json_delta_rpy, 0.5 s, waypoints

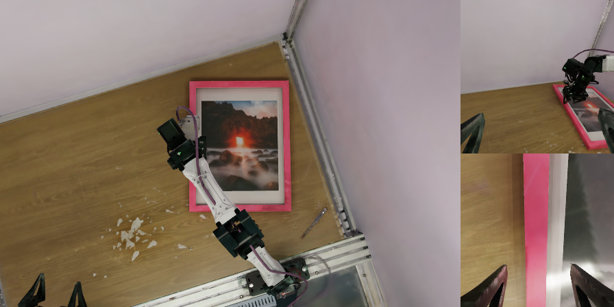R 485 -169 49, 22 -8 -97, -28 -96 1, 46. L 225 213 326, 89 -45 -2, -44 -88 19, 89. Camera 331 -248 1233, 8 -2 -100, -29 -96 0

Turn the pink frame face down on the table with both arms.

{"right": {"position": {"x": 1.2, "y": 3.8, "z": -22.0}, "rotation": {"roll": 0.0, "pitch": 0.4, "yaw": 0.4}}, "left": {"position": {"x": -0.1, "y": 0.0, "z": 0.3}, "rotation": {"roll": 0.0, "pitch": -0.1, "yaw": 0.0}}}
